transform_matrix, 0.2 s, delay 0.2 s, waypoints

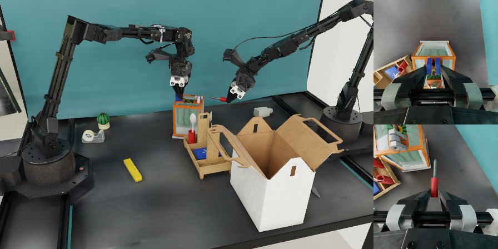R 200 -135 122, 30 48 -82, 86 -52 0, 14. L 213 41 153, 1 5 -100, 92 -38 -1, 26. Camera -811 277 627, 84 -21 -49, -24 -97 0
right matrix: 0.424 0.856 0.296 0.200 0.706 -0.517 0.484 -0.135 0.567 0.003 -0.824 0.122; gripper: 0.014
left matrix: 0.384 0.923 0.011 0.213 0.922 -0.384 0.049 0.041 0.049 -0.009 -0.999 0.153; gripper: 0.026

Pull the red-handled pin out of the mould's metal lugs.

right matrix: 0.512 0.788 0.341 0.233 0.660 -0.615 0.431 -0.168 0.550 0.005 -0.835 0.088; gripper: 0.000
left matrix: 0.393 0.919 0.010 0.208 0.919 -0.393 0.039 0.035 0.040 -0.006 -0.999 0.153; gripper: 0.000
